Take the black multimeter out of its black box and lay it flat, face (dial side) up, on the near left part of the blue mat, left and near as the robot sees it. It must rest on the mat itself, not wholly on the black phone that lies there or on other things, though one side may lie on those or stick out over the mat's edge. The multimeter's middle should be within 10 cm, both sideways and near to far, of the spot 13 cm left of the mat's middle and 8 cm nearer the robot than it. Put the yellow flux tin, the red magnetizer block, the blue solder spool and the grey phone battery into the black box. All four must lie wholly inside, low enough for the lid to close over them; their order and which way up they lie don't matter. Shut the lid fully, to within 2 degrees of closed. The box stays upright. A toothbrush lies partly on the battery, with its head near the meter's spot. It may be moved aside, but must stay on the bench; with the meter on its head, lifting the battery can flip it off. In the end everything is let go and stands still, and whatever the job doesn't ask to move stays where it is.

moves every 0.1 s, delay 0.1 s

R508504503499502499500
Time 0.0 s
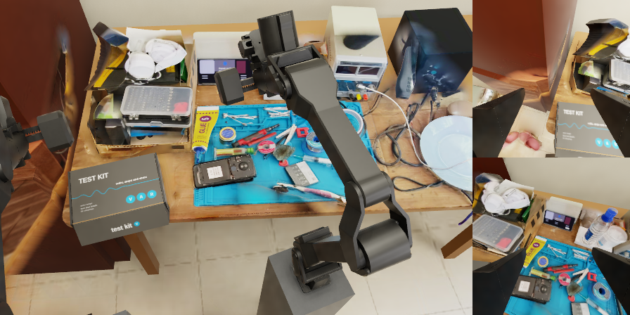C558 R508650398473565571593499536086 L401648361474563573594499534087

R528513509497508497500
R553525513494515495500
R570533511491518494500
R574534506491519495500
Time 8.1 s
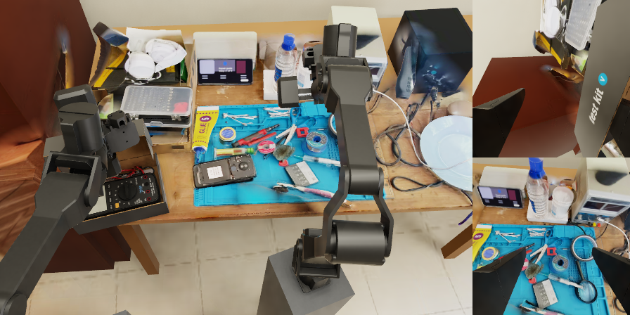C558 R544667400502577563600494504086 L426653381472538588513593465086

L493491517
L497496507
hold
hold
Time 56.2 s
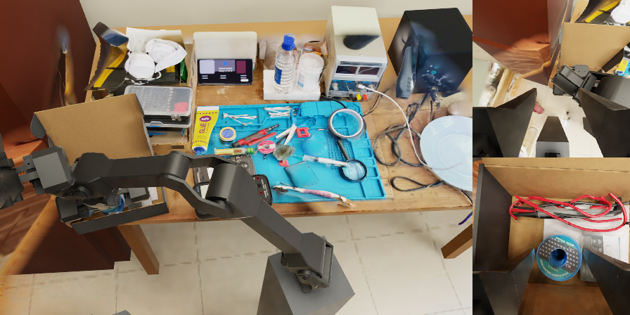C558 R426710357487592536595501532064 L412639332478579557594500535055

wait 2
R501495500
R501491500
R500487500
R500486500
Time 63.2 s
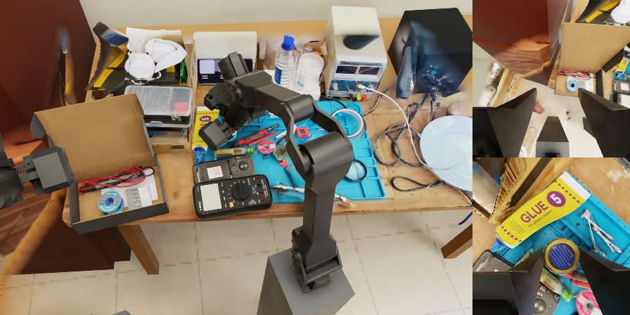C558 R494705404474593527571500570039 L412639332478579557594500535055

R500492501
R499496501
hold
hold
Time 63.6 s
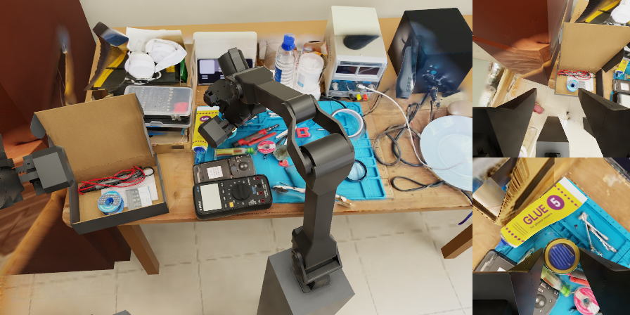C558 R494703404474592527571499571039 L412639332478579557594500535055

hold
R498498498
R491493490500502498490
R483485479501504497490
R477479470502506496490
R476474463503507496490
R478471458505508497490
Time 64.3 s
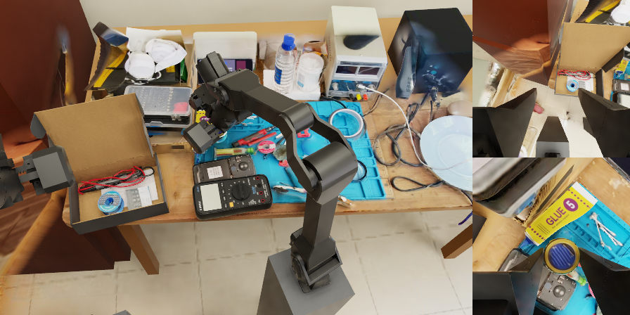C558 R485696393481593531575494565039 L412639332478579557594500535055

R481468455507508498490
R485469456508508500490
R490471459508507501490
R495475466507506502490
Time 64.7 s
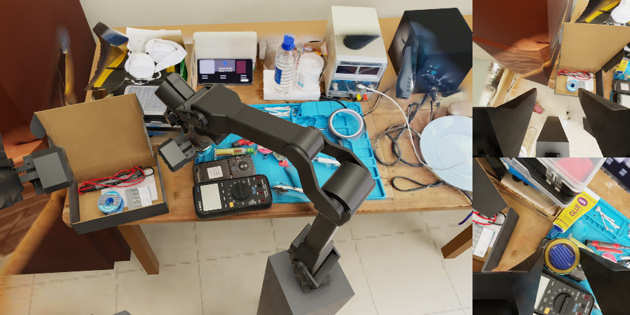C558 R478684376486590542581486556039 L412639332478579557594500535055

R497480474506505503490
R499487485504503502490
R500495494
hold
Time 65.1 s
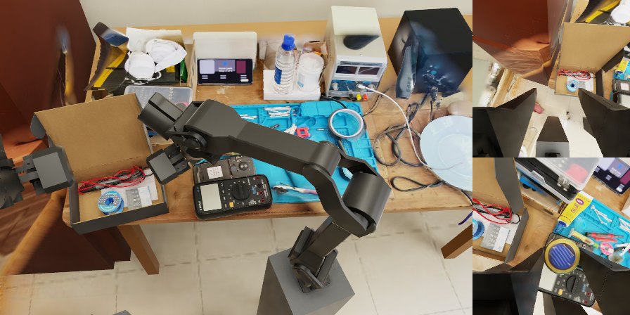C558 R477678369487587548584484552039 L412639332478579557594500535055

hold
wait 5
R495501499499501501490
R482504498497504503490
R465510496494508504490
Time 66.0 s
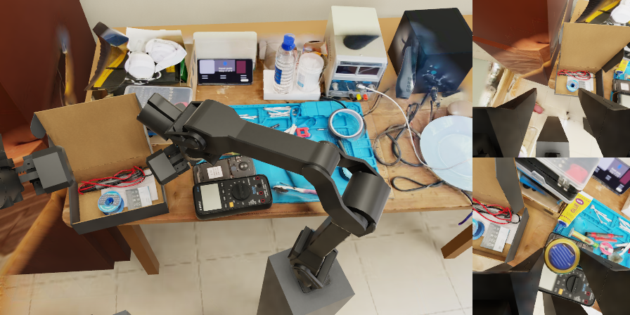C558 R475679369487587548585485550039 L412639332478579557594500535055

R451517492492511505490
R445523488492513506490
R444529484492514505490
R450531482492513504490
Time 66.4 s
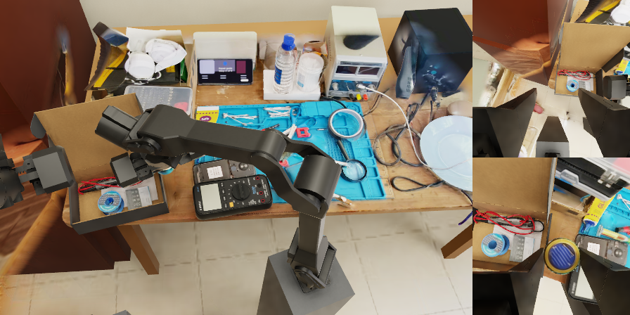C558 R454688365489591541593496535039 L412639332478579557594500535055

R460527483494511503490
R475518488496507502490
R490508495498503501490
R498501500
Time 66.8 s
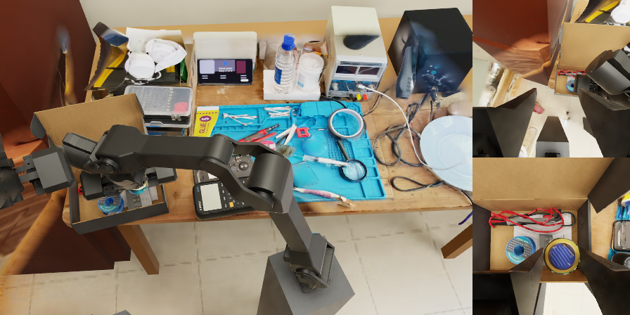C558 R443696361490593537597500525039 L412639332478579557594500535055

hold
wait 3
R500506501
R499510500
R500513500
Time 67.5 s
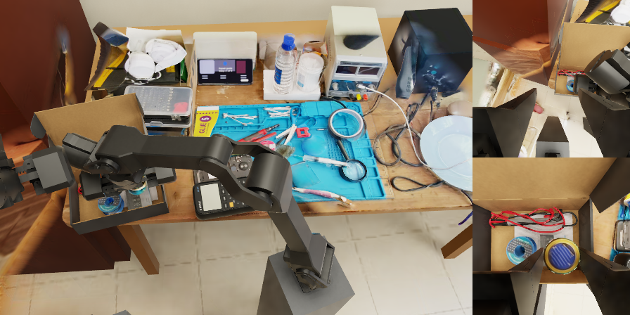C558 R443697361490593536597500525039 L412639332478579557594500535055

R500513500
R500514500
R500514500
R500513500
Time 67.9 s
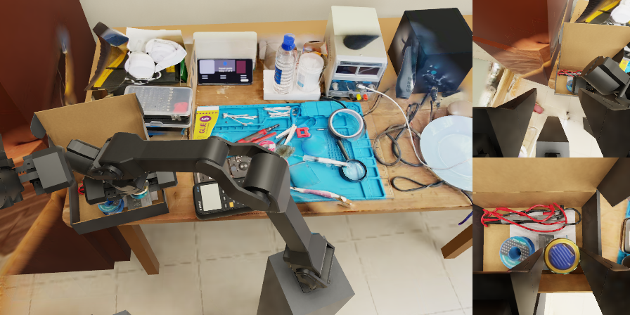C558 R443703361490593536597500525039 L412639332478579557594500535055

R500513500
R501514500
R501513500
R500510499
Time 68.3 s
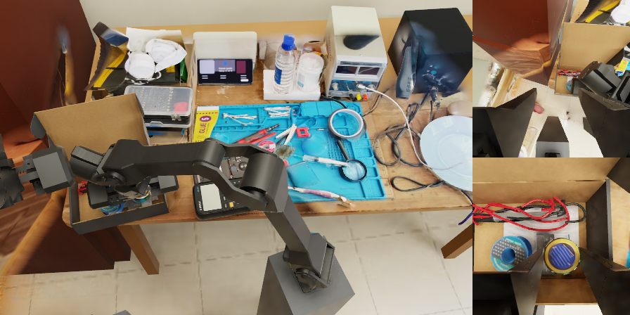C558 R443707361490593536597500525039 L412639332478579557594500535055

R500508499
R500504500500500500515
R500502500500500500515
R500500500500500500514
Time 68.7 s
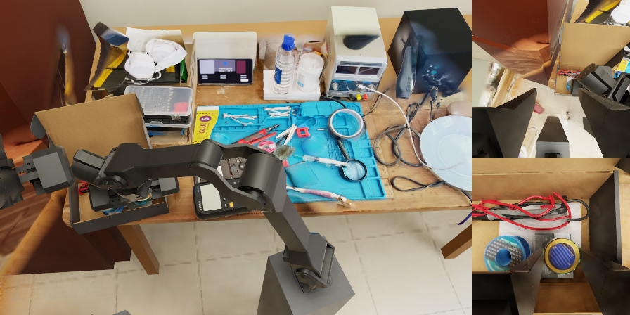C558 R443709361490593536597500525052 L412639332478579557594500535055

hold
hold
hold
hold
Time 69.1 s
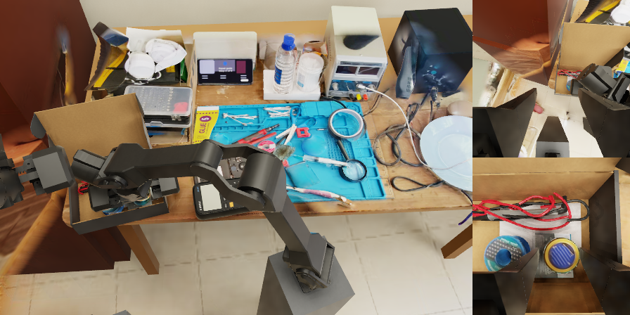C558 R443709361490593536597500525052 L412639332478579557594500535055

hold
R500495500
R500489500
R500486500
R501486500
R501486500
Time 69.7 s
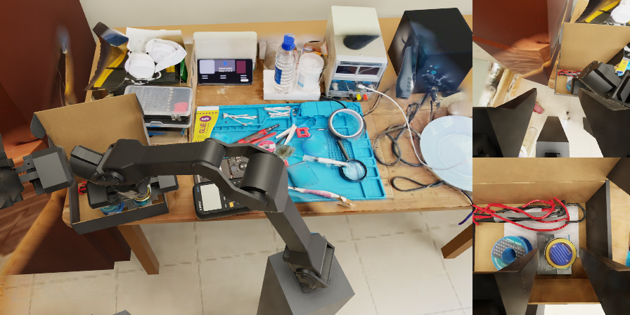C558 R443705361490593536597500525052 L412639332478579557594500535055

R500485500
R500486499
R501486500
R500491500
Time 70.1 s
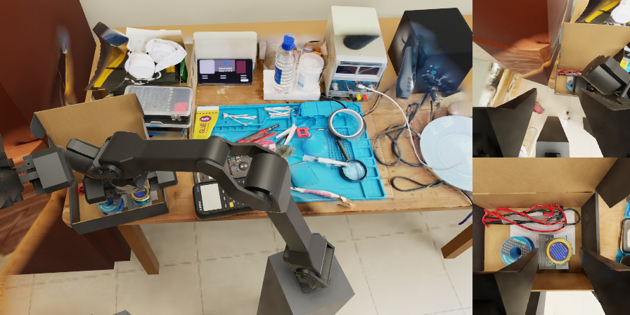C558 R443699361490593536597500525052 L412639332478579557594500535055

R500497500
hold
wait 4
R526499505498501494500
R582497510494503481500
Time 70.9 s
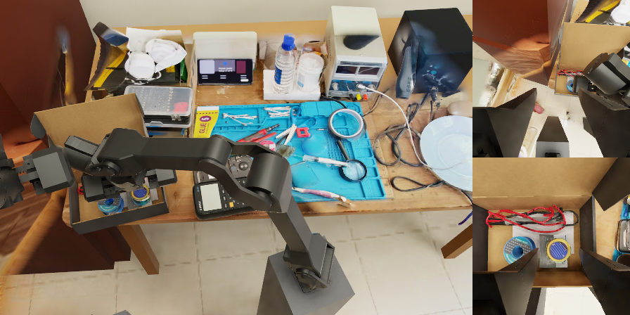C558 R445698361491593536597499525052 L412639332478579557594500535055

R626496506489505473500
R611497497488504476500
R553499495493502489500
R511500497
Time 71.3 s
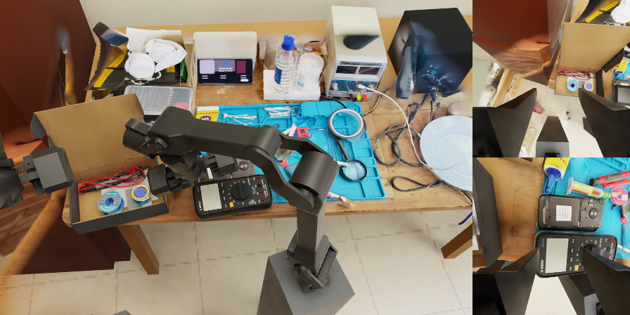C558 R484696361520595522594475523052 L412639332478579557594500535055

hold
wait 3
R501501502
R503502509499501501500
R507505518498501502500
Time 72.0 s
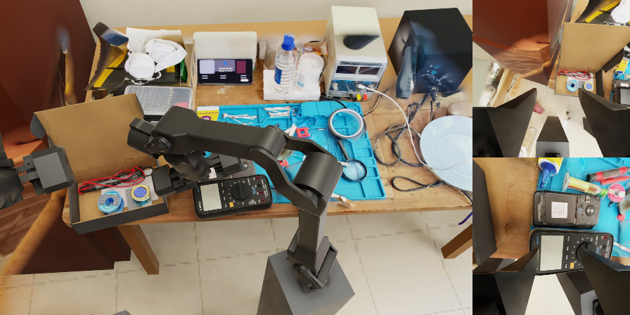C558 R484696362519596522595476522052 L412639332478579557594500535055

R513508526497502504500
R518509533497503505500
R524510539497503505500
R529510544498503506500
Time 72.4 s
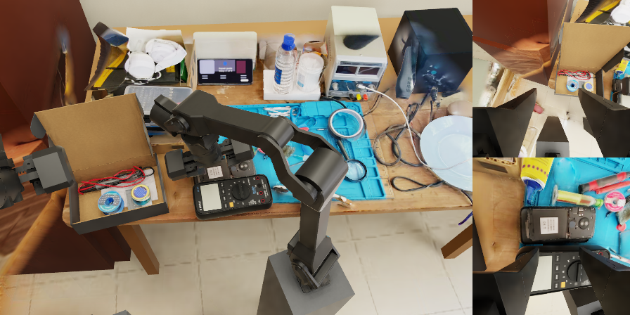C558 R491699374514598517597483519052 L412639332478579557594500535055

R536511546499503507500
R543510546501503508500
R549509544502502507500
R554508541504502506500
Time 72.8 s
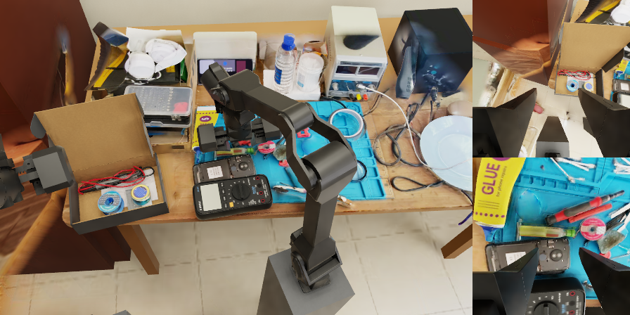C558 R511704394503598518599495514052 L412639332478579557594500535055

R557507536505502505500
R557507531506502504500
R555505525506502503500
R550504518506501502500
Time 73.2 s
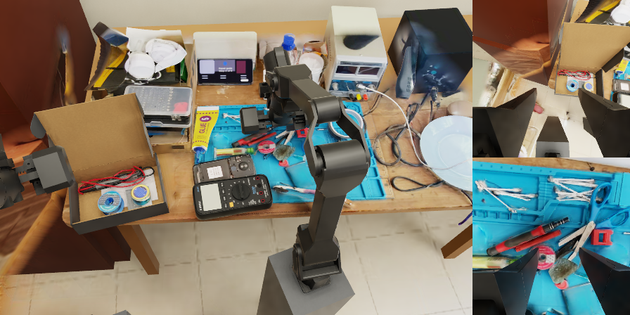C558 R531706404498597525599499511052 L412639332478579557594500535055

R543502512505501501500
R532502508504500500500
R519501505
R507501501
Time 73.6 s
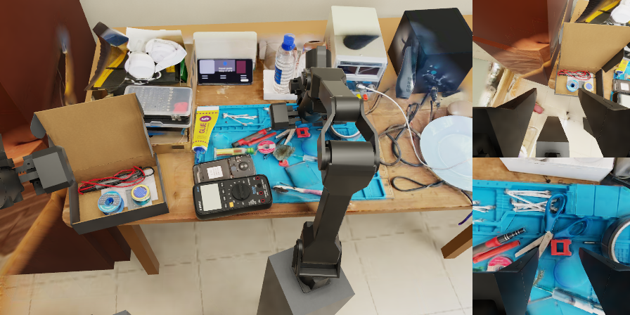C558 R544707407498595531600499510052 L412639332478579557594500535055

hold
hold
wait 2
R500505500
R500509500500501500500
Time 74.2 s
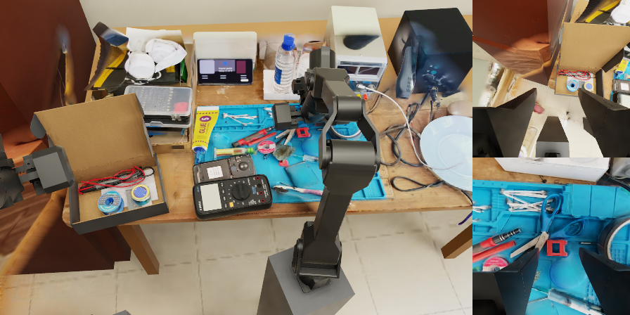C558 R545707408498595531599499510052 L412639332478579557594500535055

R500512500
R500512500500501500500
R500512500500501500496
R500511500
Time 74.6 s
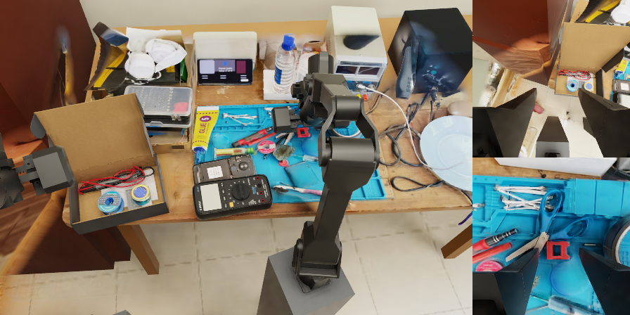C558 R545712408497595531600500509051 L412639332478579557594500535055

R500509500
R500507500
R500504499500501500460
R500502499500501500460
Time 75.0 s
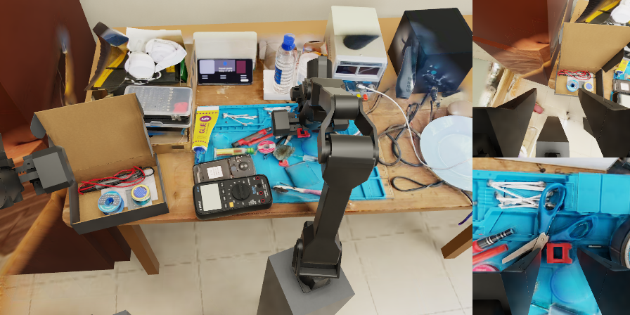C558 R544714408497595532600500509033 L412639332478579557594500535055

R501502499500500500468
R500501499500500500473
R500501499499500500473
R500501499499500500473
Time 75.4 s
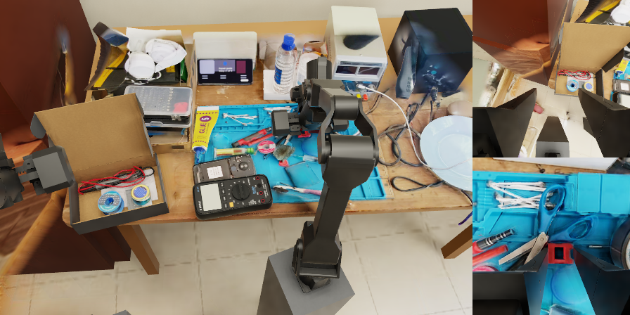C558 R544714408498595532600500508028 L412639332478579557594500535055

R500497500
R500492499
R500489500
R500488501
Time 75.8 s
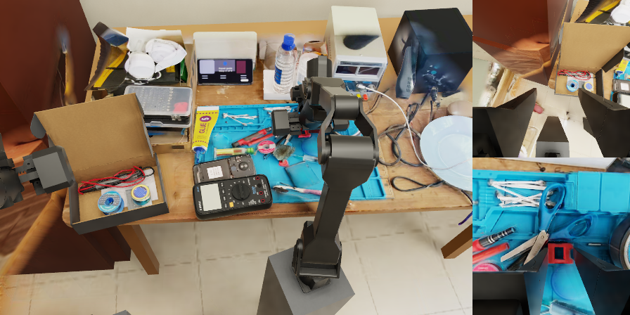C558 R544712407498595531600500508028 L412639332478579557594500535055

R500489501
R500488501
R500488501
R500487500
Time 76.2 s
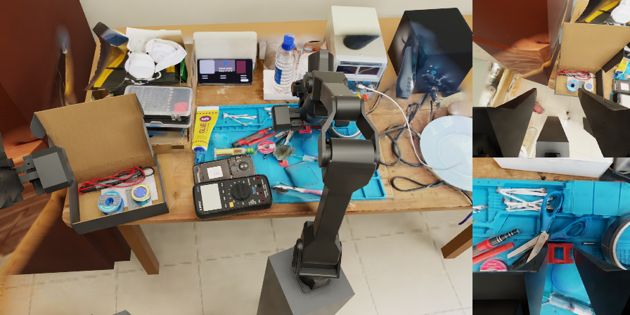C558 R544708407498595531600500508028 L412639332478579557594500535055

R500492500
R500496501
hold
hold
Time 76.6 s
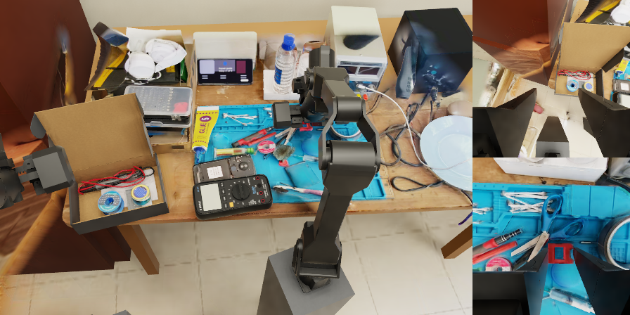C558 R544706408498595531600500508028 L412639332478579557594500535055

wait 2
R497500499
R487498499499498500490
R473495498498495499490
R460492495497493499490
R449490490496492498490
R441489484495491498490
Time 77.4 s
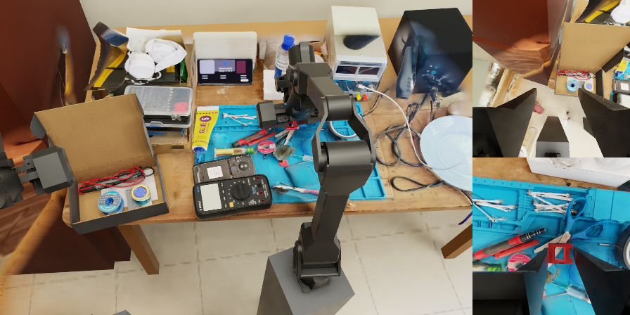C558 R530703406496596527598499517028 L412639332478579557594500535055

R436487478495489497490
R435485471496488496490
R435483464497487495490
R438482458497487494490
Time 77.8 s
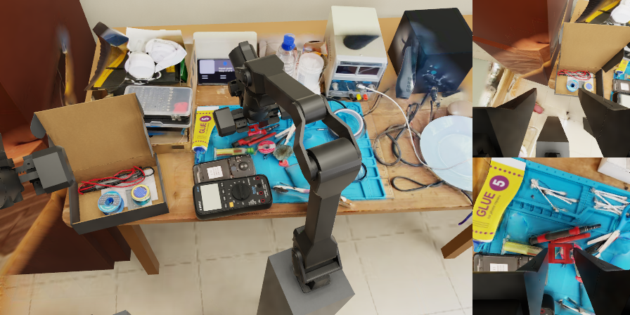C558 R504698396498598520594495534028 L412639332478579557594500535055

R443481454498487494490
R450482451499488494490
R457483450500488495490
R465484453501489495490
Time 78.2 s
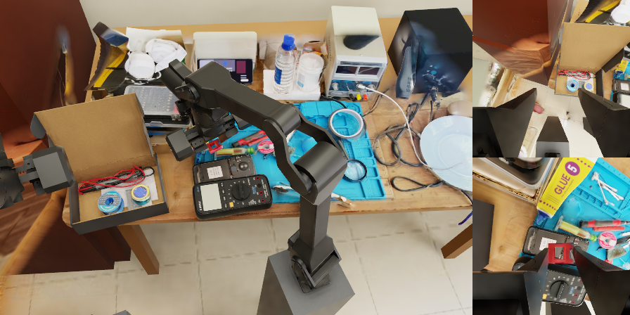C558 R482690377503598518586488550028 L412639332478579557594500535055

R473485458501490495490
R480488464501492496490
R487491473501494498490
R493495485501497499490
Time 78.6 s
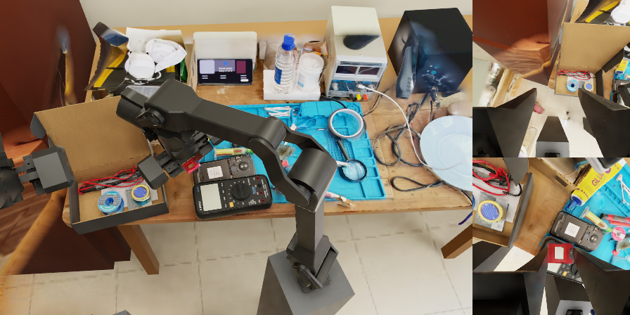C558 R473685363507598520578482560028 L412639332478579557594500535055

R497497494
R499499499
hold
hold
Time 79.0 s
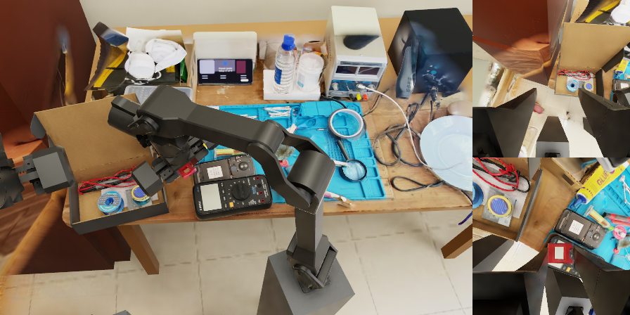C558 R472685362507598521578482560028 L412639332478579557594500535055

hold
R490501500501499502490
R462506500502499506490
R429512497502499511490
R408518490502498515490
R406522483501498517490
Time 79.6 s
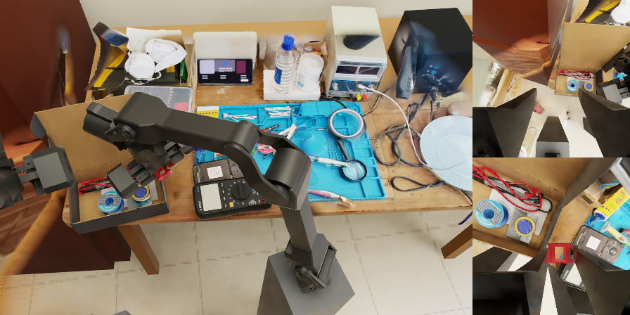C558 R444691361491597525578491561028 L412639332478579557594500535055

R419521480500498515490
R447516484499499509490
R478506493500500504490
R495500499
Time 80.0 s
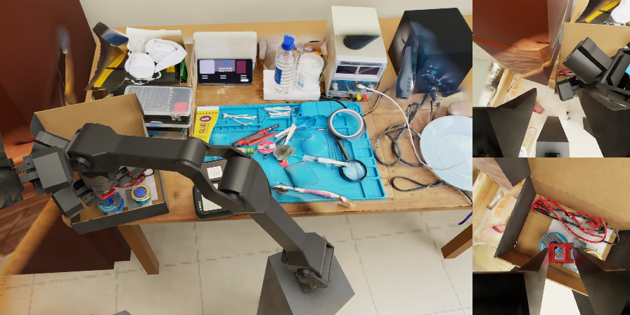C558 R426697356481595524578500563028 L412639332478579557594500535055

hold
hold
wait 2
R500505500
R499509500
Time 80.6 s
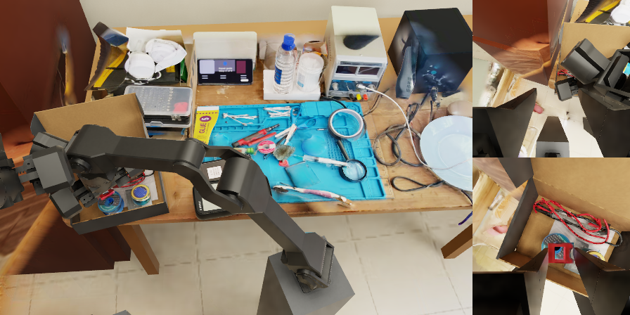C558 R426697356480595525578500562028 L412639332478579557594500535055

R499512500
R499511500
R500512500
R500511500
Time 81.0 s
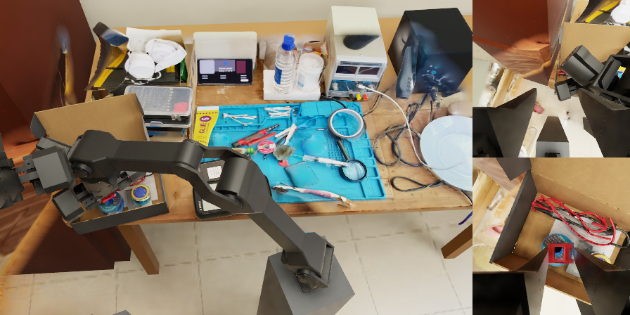C558 R426702356480595525578500562028 L412639332478579557594500535055

R500509500
R500506500
R500504500500500500516
R500502500500500500516
